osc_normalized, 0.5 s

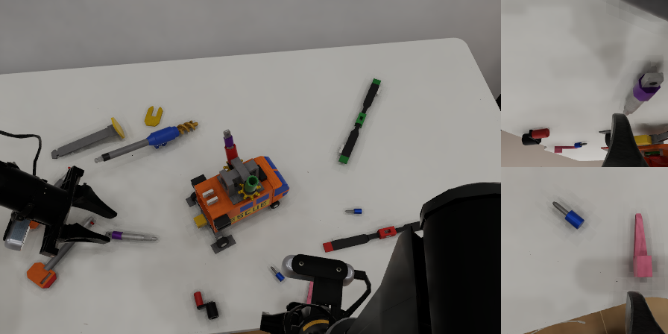R 153 -81 56, 42 -10 -90, -27 -96 -2, 27. L 337 230 42, -14 -68 -72, 98 -20 0, 38. Camera 19 24 718, 51 -6 -86, -11 -99 0

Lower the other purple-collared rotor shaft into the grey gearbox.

[0.000, 0.000, 0.000, 0.000, 0.000, 0.000, 0.48, -0.002, -0.040, -0.062, 0.007, -0.003, 0.002, 0.18]
